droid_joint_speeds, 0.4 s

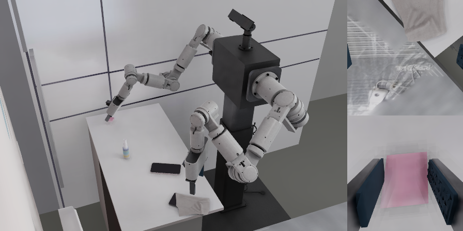R joints -55 93 92 -79 -22 89 34, 610 -393 44, 39 -32 -86, -63 -78 0, 38. L joints -142 -66 123 -107 -64 132 -14, 411 419 206, -5 -3 -100, -68 -73 5, 94. Camera 872 1410 1275, -28 -78 -56, -94 34 0

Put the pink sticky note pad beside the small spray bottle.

[0.00, 0.03, -0.01, 0.01, 0.05, 0.00, -0.14, 0.66, 0.00, 0.00, 0.00, 0.00, 0.00, 0.00, 0.00, 0.00]
